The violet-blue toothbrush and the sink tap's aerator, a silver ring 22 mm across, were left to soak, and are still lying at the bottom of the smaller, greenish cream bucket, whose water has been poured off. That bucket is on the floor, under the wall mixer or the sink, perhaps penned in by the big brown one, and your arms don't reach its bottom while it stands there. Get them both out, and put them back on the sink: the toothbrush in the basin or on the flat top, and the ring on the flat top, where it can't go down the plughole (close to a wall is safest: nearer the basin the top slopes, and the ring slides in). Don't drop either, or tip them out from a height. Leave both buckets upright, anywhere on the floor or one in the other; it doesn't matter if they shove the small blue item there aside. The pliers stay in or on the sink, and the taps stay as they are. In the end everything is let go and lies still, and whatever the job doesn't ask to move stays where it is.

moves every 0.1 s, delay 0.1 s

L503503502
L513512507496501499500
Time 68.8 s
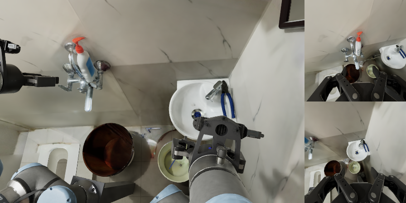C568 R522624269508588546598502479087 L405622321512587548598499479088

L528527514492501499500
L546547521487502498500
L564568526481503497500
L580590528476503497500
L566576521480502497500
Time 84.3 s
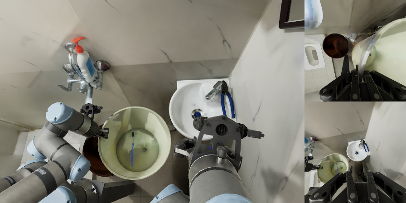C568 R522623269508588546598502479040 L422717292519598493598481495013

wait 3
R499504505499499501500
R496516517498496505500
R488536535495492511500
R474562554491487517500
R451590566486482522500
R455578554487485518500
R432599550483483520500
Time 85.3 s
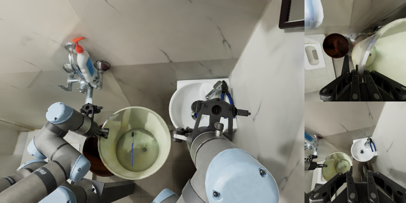C568 R517636280493591541598513488040 L422717292519598493598481495013

R409617536479481519500
R422597525483485515500
R403613508479483515500
R426584500484488510500
R414596484481487510500
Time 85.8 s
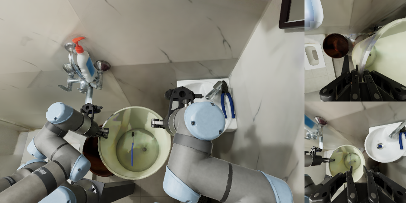C568 R494666291471594520596529501040 L422717292519598493598481495013

R410599469479487508500
R428579470483489506500
R432575463484490505500
R448558466487492503500
R464541475491495502500
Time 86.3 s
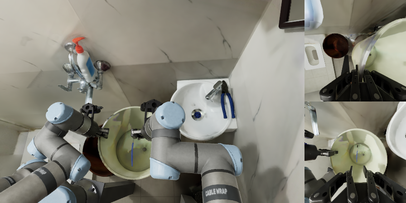C568 R471692284462593499592538506040 L422717292519598493598481495013

R478526483494497501500
R488514490497498501500
R494507495
R497504497
R498502499
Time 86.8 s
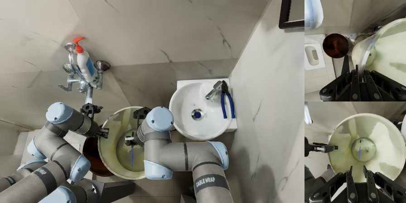C568 R464699279461592492592539507040 L422717292519598493598481495013

hold
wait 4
R500503502
R497513506499500498500
R492528512498501495500
R486547517496501493500
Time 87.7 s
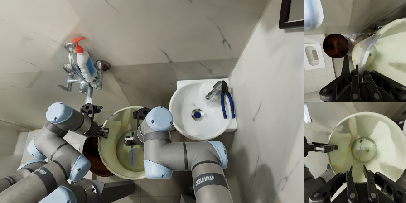C568 R463701279461592491592539508040 L422717292519598493598481495013

R479566521496502490500
R472584522495502488500
R467601518496503487500
R464612511496503486500
R463618503497503485500
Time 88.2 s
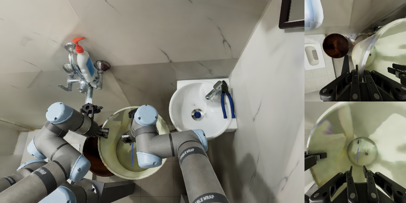C568 R457722285471595487595530504040 L422717292519598493598481495013

R465617494498503486500
R469610487499503487500
R475594484500502489500
R482572485500502492500
R489547490500501495500
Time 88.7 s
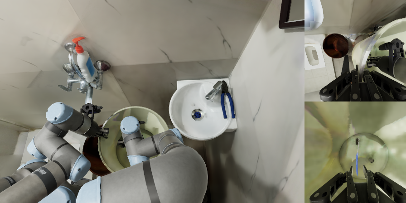C568 R447755283484598486599517501040 L422717292519598493598481495013

R494527494500501497500
R497514497
R499506499
R499503500
hold
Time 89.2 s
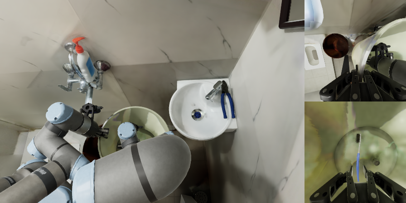C568 R445764281487598486599513501040 L422717292519598493598481495013

hold
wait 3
R500505502
R499516503
R498521504500501500500
R498519504
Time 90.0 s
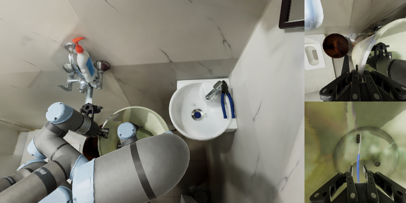C568 R444765281487598486599513500040 L422717292519598493598481495013

R499514503
R499508501
R500504500
hold
hold
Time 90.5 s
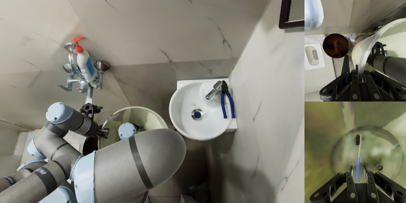C568 R444769282487598486599513499040 L422717292519598493598481495013

R500500499500500500460
R501500499500500500460
R501500499500500500460
hold
R501494496499500499475
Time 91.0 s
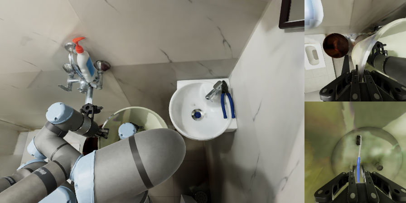C568 R444769282486598487599514499018 L422717292519598493598481495013

R501489493499500499488
R502484490499500499489
R501479489500500500489
R501483492
R501487494
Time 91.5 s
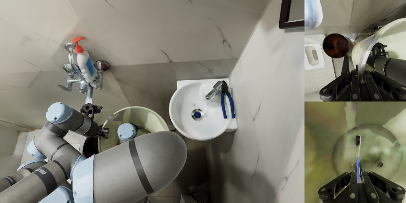C568 R444767281487598486599513499011 L422717292519598493598481495013

R500492496
R500495497
R500497498
R500497498
R500498499
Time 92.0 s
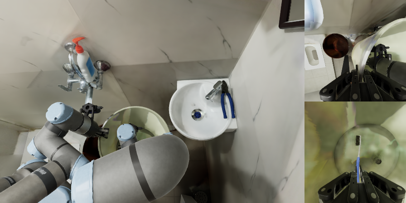C568 R444764280487598486599513499011 L422717292519598494598481495013

hold
hold
hold
R501497501
R503489504502499500490
R507475508504497499490
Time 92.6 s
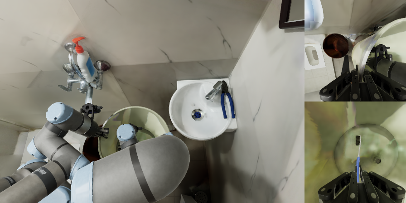C568 R444764279487598486599513499011 L422717292519598493598481495013

R513458512506495499490
R520441515509493498490
R526425516511491498490
R533412514513489497490
R539403510515488496490
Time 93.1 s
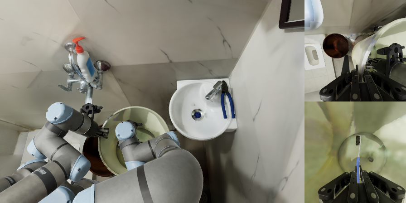C568 R448750283488599492599512506011 L422717292519598493598481495013

R546397504516487495490
R551395496517486494490
R555397487518486493490
R558401479518486492490
R559408471518486491490
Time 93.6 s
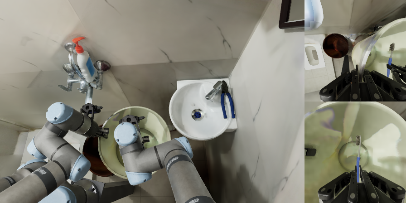C568 R461719284493599508598505521011 L422717292519598493598481495013

R559417465517487490490
R557428461516488489490
R554439459514489489490
R549450459513490489490
R544460461511491490490
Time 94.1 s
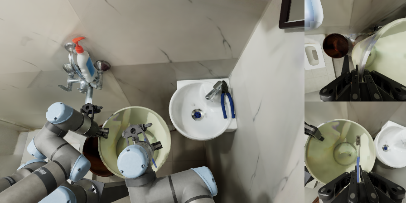C568 R478694274501597525594491534011 L422717292519598493598481495013

R537470465509493491490
R530478472507494492490
R521485479505496494490
R514491487503497496490
R508495493502499498490
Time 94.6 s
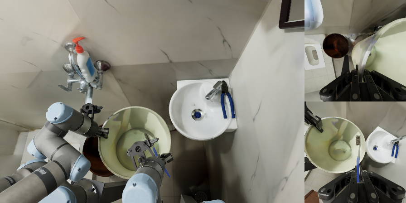C568 R489685264507594534590479539011 L422717292519598493598481495013

R505498497
R503499499
R502500500
hold
hold
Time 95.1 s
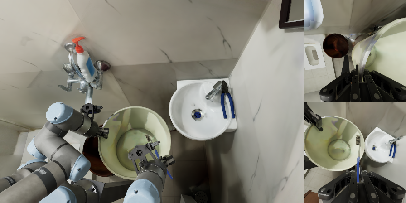C568 R490684263507593536589478539011 L422717292519598493598481495013

hold
R500501502
R502502509499499499490
R505504520497499498490
R510507533496499497490
R515510548494499496490
R522517560492499495490
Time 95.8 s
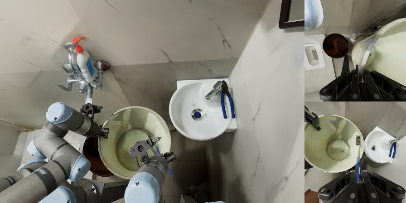C568 R492685267509594534589477540011 L422717292519598493598481495013

R529525571490499494490
R537536579489499494490
R544547585488499495490
R552558586487499495490
R559569584487499496490
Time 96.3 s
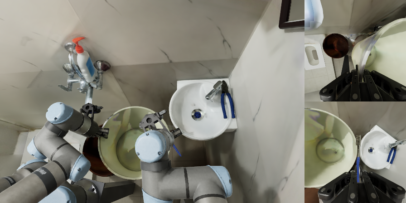C568 R501694287514596524587476544011 L422717292519598493598481495013

R565579579486498497490
R551564558490499498490
R553570551490499499490
R553574544490499500490
R556580539490498500490
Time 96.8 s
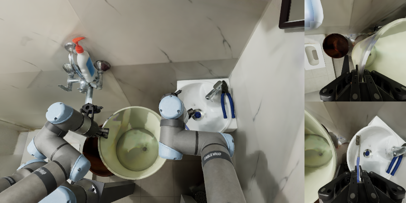C568 R517714309517598511586480547011 L422717292519598493598481495013

R556582533490498500490
R552578526491498501490
R543567519492499501490
R532551513494499501490
R521533508497500501490
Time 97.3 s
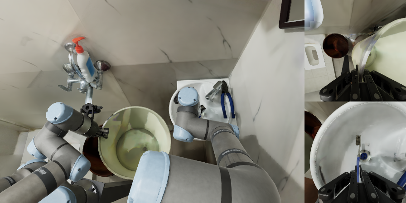C568 R533737318517599502585485551011 L422717292519598493598481495013

R512519505
R506510503
R502504503
R501502502
hold
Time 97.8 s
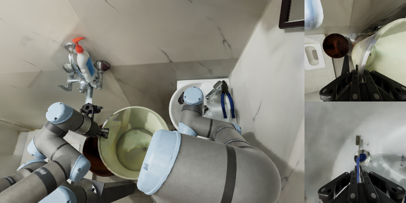C568 R537744319516599500585486551011 L422717292519598493598481495013

hold
hold
hold
hold
R499499500500500500529
R499499500500500500529
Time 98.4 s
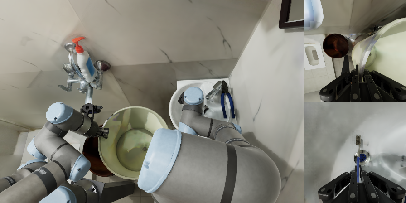C568 R537744319516599500585487551011 L422717292519598493598481495013

R499499500500500500529
R500499500500500500529
R500499500500500500518
hold
hold
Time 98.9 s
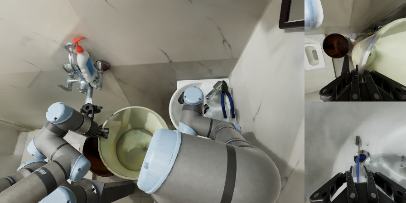C568 R537744319516599500585487551040 L422717292519598493598481495013

hold
R496495500500499500500
R486482499502496500500
R470463496505492501500
R451441490508487503500
R433424481511483504500
R419411471513479506500
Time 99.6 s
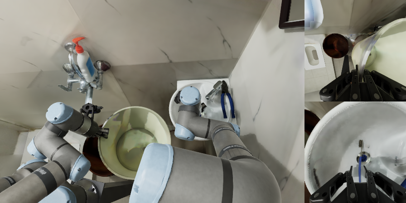C568 R531736319515599504582485555040 L422717292519598493598481495013

R433429473511483505500
R429428464511482505500
R427430456512481506500
R425430447512479506500
R427435443512479506500
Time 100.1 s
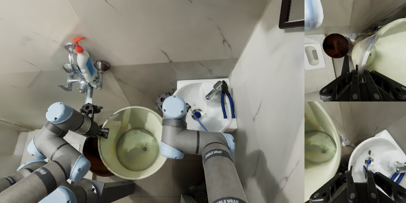C568 R509712310507598519571482568040 L422717292519598493598481495013

R437447445511481505500
R452462455508485504500
R469477469506490503500
R482488481503494502500
R491495489501497501500
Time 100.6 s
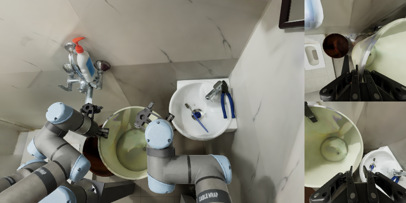C568 R492696296498595530559477577040 L422717292519598493598481495013

R496499494
R498500497
R499501498
R500501498
R500501499
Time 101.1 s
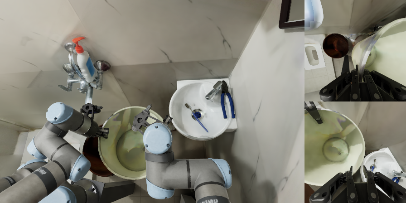C568 R490695294497595530558477578040 L422717292519598493598481495013

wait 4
R499503501
R495511503498499500500
R489523506495498500500
R481538509491498500500
R473554511488497500500
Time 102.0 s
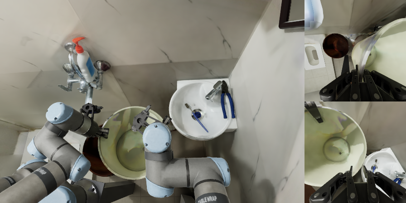C568 R489698294497596528557479579040 L422717292519598493598481495013

R466570511485497499500
R461586507482496499500
R457599501481496498500
R455609493480495496500
R456615484480495495500
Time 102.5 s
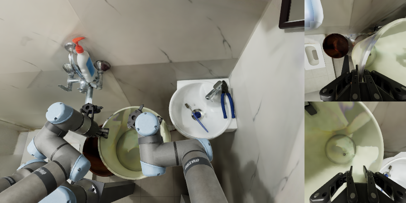C568 R479720296497599512554492584040 L422717292519598493598481495013

R459616476480495494500
R464612470482496494500
R470602467484496494500
R476586468487497495500
R483564474490498496500
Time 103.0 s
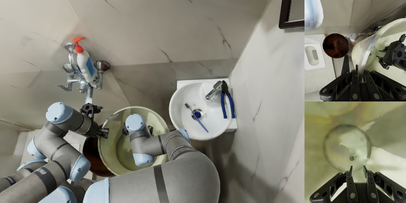C568 R467753289502600491550506586040 L422717292519598493598481495013

R489542483494498498500
R494524490497499499500
R497512496
R498505499
R499502501
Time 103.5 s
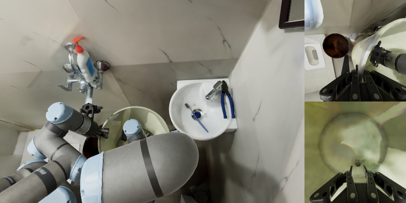C568 R464766284505599485549511587040 L422717292519598493598481495013

hold
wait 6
R499506500
R497516501
R496522501
R496519501
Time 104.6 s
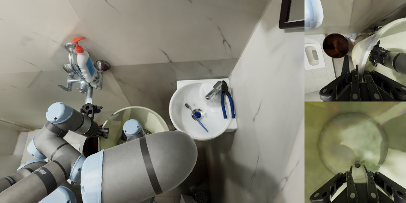C568 R464768284505599485549511587040 L422717292519598493598481495013

R497514500
R499508500
R499504499
R500502499
hold
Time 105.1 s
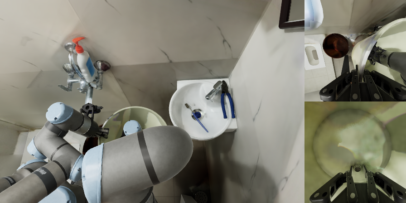C568 R463772284505599485549511587040 L422717292519598493598481495013

hold
R500501499499500500460
R500500499499500500460
R500500499499500499460
hold
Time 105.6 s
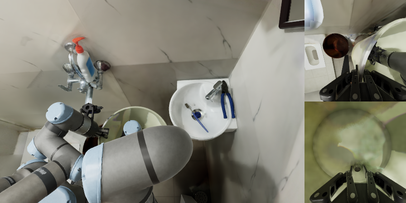C568 R463772284505599485549511587032 L422717292519598493598481495014

R501500499500500499475
R501500499500500500478
R501500499500500500478
R501500499500500500478
R501498500500499500490
R502493504502496501490
R503485509503492502490
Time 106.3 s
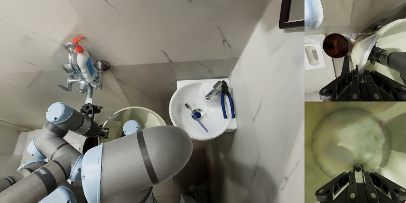C568 R463772284506599485549511587021 L422717292519598493598481495014

R505475515506487503490
R506464522508481503490
R509453527511476503490
R512444530513472503490
R514436532515468502490
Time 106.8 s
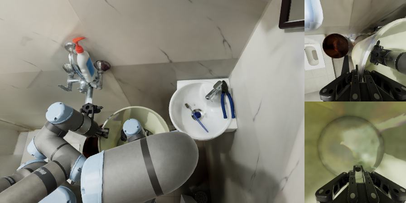C568 R464764288505599491535507594021 L423717292519598494598481495013

R517430533516464501490
R520425532517462500490
R522422530518460498490
R524421527518460496490
R525421523518460493490
